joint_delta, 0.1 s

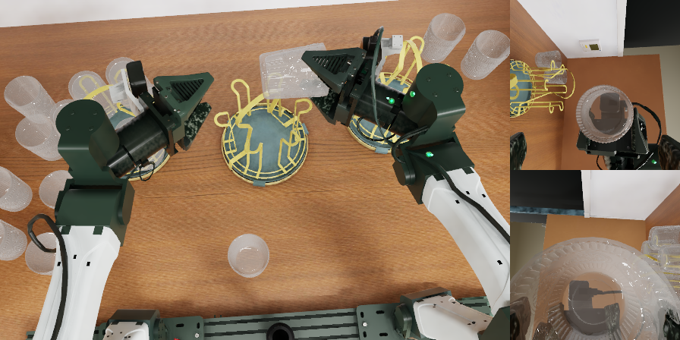R joints 9 77 51 24 -48 86, 366 -61 345, 55 84 -2, 3 -5 -100, 77. L joints -5 66 50 5 47 -77, 338 99 345, 61 -78 -11, -1 -15 99, 84. Camera 15 32 903, 34 0 -94, -6 -100 -2

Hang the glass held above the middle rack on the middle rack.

R568531492559582542459 L466536467644489400501
